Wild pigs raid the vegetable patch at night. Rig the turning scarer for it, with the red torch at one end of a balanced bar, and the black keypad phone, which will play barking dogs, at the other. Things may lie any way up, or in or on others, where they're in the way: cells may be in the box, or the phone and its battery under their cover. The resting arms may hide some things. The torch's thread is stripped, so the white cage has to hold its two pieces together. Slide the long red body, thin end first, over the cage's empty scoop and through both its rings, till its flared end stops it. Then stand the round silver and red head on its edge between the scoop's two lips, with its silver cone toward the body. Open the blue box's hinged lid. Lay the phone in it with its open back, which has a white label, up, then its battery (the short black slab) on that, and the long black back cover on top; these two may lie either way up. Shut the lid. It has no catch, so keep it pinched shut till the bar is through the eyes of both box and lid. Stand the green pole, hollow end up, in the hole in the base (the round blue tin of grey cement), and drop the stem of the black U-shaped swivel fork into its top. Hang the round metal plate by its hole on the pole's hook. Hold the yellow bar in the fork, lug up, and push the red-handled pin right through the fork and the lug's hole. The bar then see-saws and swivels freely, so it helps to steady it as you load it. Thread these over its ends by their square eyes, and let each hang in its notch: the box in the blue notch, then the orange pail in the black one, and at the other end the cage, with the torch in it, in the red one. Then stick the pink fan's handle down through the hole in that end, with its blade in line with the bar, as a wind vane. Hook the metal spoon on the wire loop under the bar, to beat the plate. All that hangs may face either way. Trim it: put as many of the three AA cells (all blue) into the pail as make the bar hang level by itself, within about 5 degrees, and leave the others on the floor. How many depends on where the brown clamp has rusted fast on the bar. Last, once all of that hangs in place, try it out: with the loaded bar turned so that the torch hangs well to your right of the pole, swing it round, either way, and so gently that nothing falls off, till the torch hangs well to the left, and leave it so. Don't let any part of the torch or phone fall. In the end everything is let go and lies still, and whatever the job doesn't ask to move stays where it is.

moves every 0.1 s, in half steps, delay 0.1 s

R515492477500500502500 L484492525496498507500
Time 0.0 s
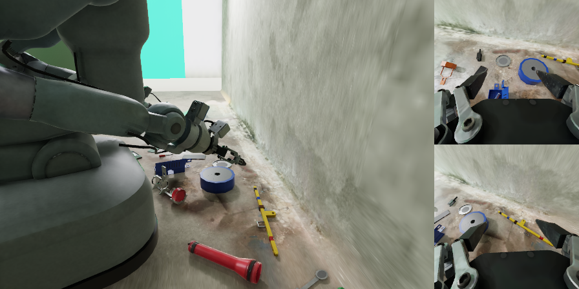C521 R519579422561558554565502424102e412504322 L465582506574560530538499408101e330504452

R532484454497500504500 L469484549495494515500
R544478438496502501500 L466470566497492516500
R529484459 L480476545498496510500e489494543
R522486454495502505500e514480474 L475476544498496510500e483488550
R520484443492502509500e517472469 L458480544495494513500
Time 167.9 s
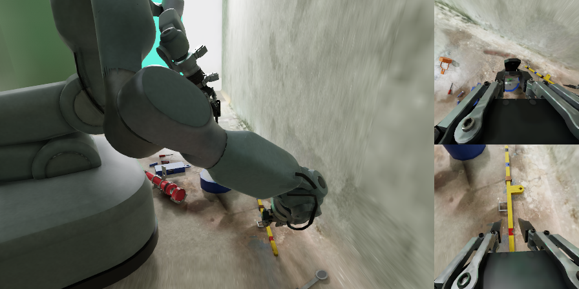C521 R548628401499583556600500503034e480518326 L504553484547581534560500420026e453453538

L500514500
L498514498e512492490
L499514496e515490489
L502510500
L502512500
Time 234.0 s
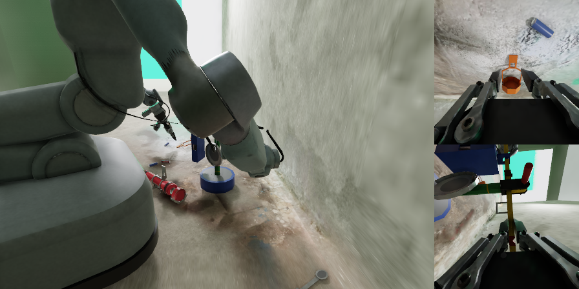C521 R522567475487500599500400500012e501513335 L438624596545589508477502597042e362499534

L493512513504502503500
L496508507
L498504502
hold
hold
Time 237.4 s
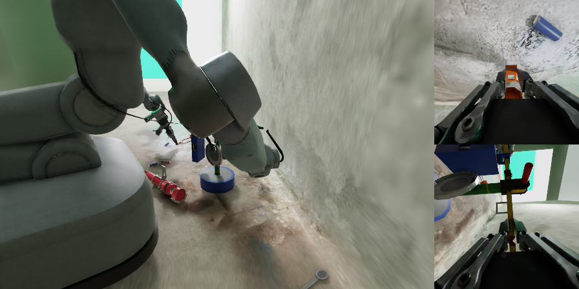C521 R522567475487500599500400500012e501513335 L439633598544590509478501598023e371505533

L529460428476478487490
L525466430478478487490
L517478459488486491490
L515478456485486493490
L519470449478478489490
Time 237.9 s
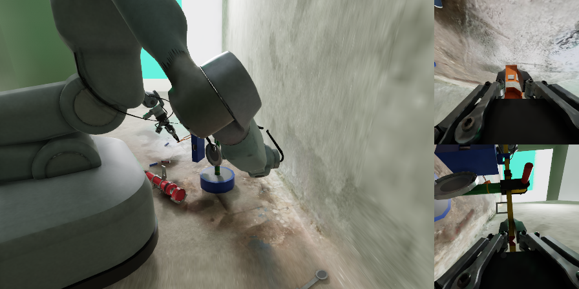C521 R522567475487500599500400500012e501513335 L445623582552586501460523589023e358500530

L514478462485486493490
L512478464485486495490
L518468455477478491490
L518466444473478490490
L516468444473478490490e475478495
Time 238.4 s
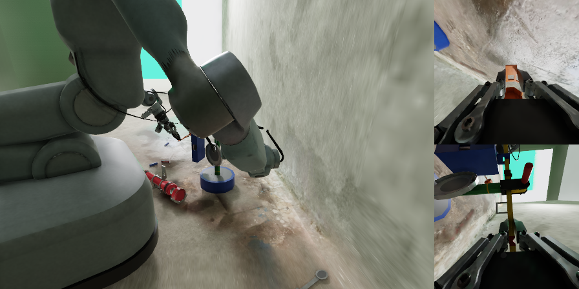C521 R522567475487500599500400500012e501513335 L449616570558581495447542574023e352499527

L515468446473476490490e476476497
L509470445473478492490
L509468445469480493490
L512466451469480491490
L511466455471478492490e484476501
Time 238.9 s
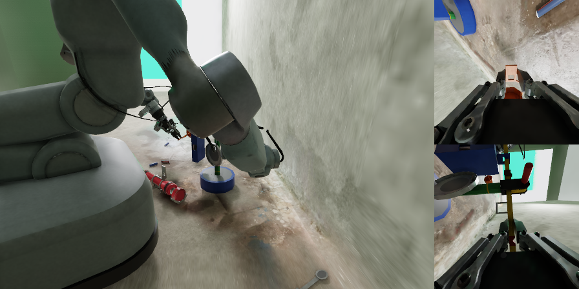C521 R522567475487500599500400500012e501513335 L452608556566574487438563547023e346495524

L508470451471478494490e484470507
L506472452470482496490
L506472450468482495490
L507468457470480496490
L507468455468482495490e493468513
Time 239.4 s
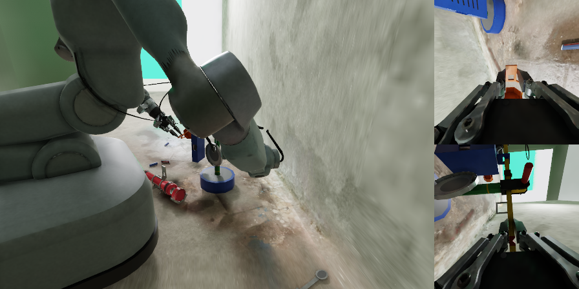C521 R522567475487500599500400500012e501513335 L454600545573566481436575515023e342490524

L507468455466482495490e498464520
L503472458468484497490
L500474453467486499490
L501470457467486499490
L505466464468486497490e503470517
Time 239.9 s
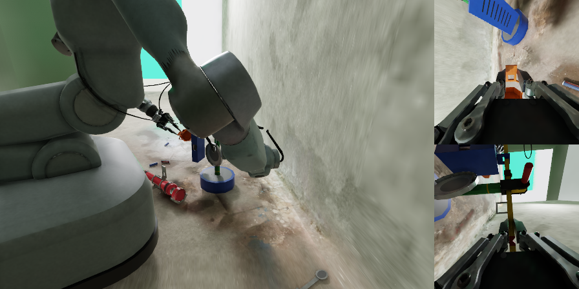C521 R522567475487500599500400500012e501513335 L456592533578557474438576480023e340484525

L503468464465486499490e506470522
L498472461465488501490
L498474459465488501490
L498472463465488499490
L497472465464488499490
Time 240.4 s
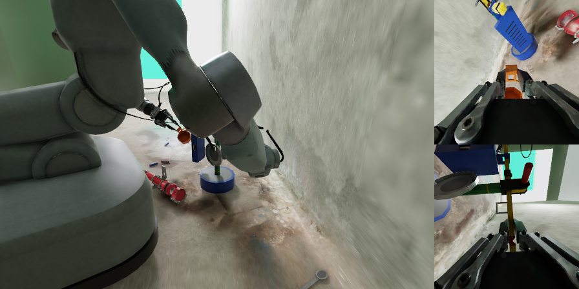C521 R522567475487500599500400500012e501513335 L457584524583546468444565449023e340479528

L495474466463490500490e509480516
L495472466465490503490e510478519
L496470471465492503490
L494470468465492501490
L491474476465492503490
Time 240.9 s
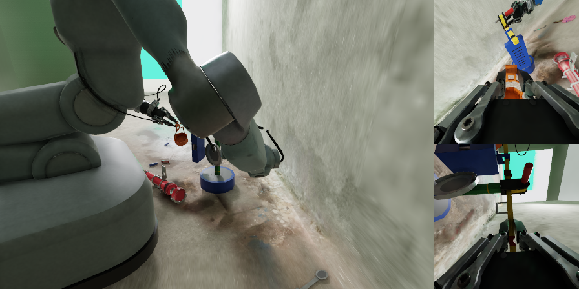C521 R522567475487500599500400500012e501513335 L456576517586536464450546426023e341475530

L489472475463494502490e448546426
L492466488463490500490e461534441
L493468494465492501490
L489470492465494503490
L486474487464496505490
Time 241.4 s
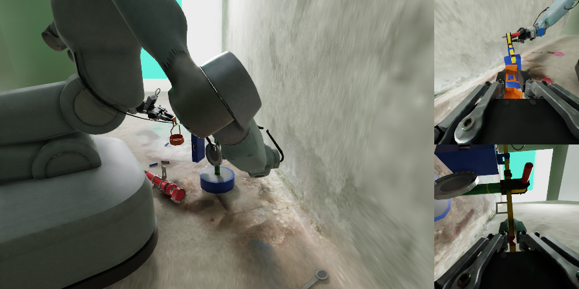C521 R522567475487500599500400500012e501513335 L454567511588522459455513412023e334481520

L495486487479498504490e485518472
L504498491491500502490e477536452
L513492499
L516490499496498497490
L517492497e489532463
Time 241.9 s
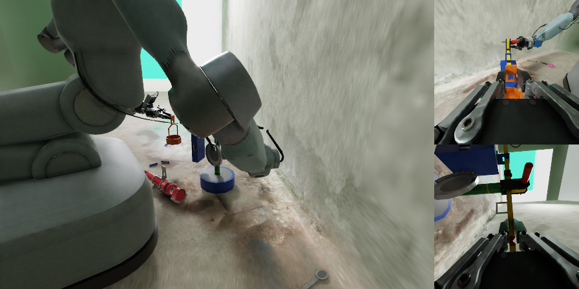C521 R522567475487500599500400500012e501513335 L453565507588519457456499410023e332482517

L509496498e489530463
L507494506
L505496507
L502500502
hold
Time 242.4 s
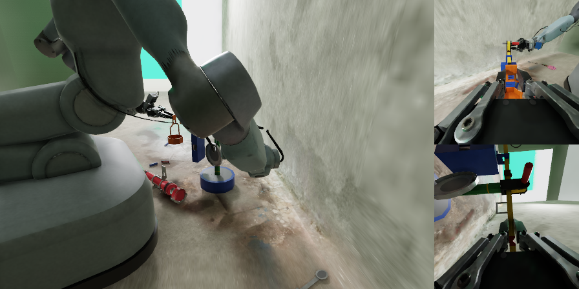C521 R522567475487500599500400500012e501513335 L455564507589517457457498410023e331487511

L508498500
L513500497
L513498497e494528468
L513498497e493534458
L516494501
L516494503
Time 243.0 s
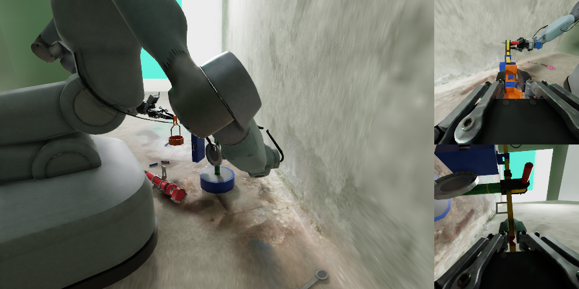C521 R522567475487500599500400500012e501513335 L457565505588517457457498410023e330491506

L514496501502500500490
L516498499e500526471
L513498497e499530465
L516494501503498496490
L516496501
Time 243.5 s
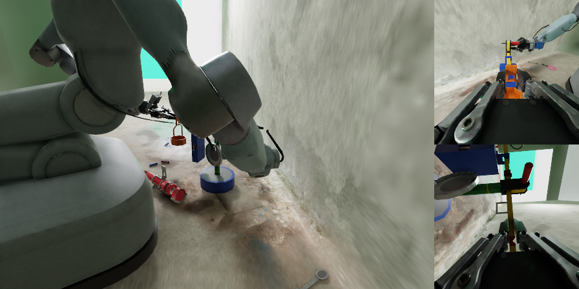C521 R522567475487500599500400500012e501513335 L460565504588518457456498410023e330495502

L514496501
L508498500e501512486
L504498501e501510486
L503496505
L503496505
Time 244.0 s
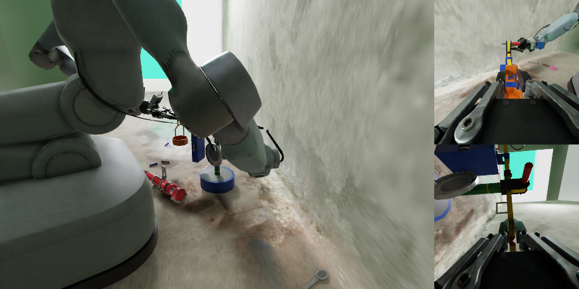C521 R522567475487500599500400500012e501513335 L461565504589518457457499410023e331498500

L504498503
L504498503
L502498502
hold
L502498502
L502498502
L502498502
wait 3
L504500499
L509500498
L511500498
L509500496502500500490
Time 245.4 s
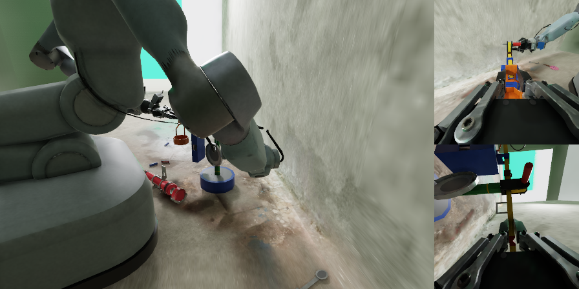C521 R522567475487500599500400500012e501513335 L462564504589518457457500410023e331498500

L509500496e503514484
L509498494e504518482
L513498495
L513498495
L511498496
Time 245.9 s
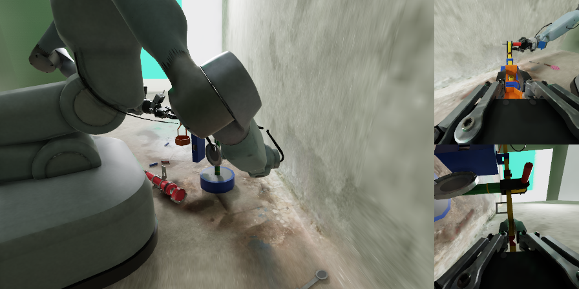C521 R522567475487500599500400500012e501513335 L464564503589519458457500410023e331500498

L511498494
L513500495
L511498494
L511498494e506514491
L514500493e506516489
